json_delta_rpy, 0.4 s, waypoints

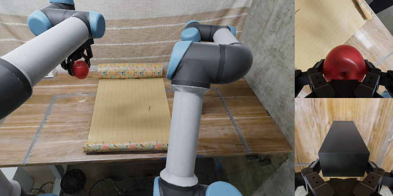R 572 -335 190, 0 -31 -95, 100 0 0, 85. L 543 229 333, 0 0 -100, -71 71 0, 73. Camera -203 -12 817, 74 -5 -67, -7 -100 0

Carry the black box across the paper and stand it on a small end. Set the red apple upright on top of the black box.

{"right": {"position": {"x": 0.1, "y": 15.5, "z": 49.3}, "rotation": {"roll": -0.1, "pitch": -0.3, "yaw": -0.1}}, "left": {"position": {"x": 0.0, "y": -0.1, "z": 0.0}, "rotation": {"roll": -0.1, "pitch": 0.0, "yaw": 0.0}, "grip": 0.60}}
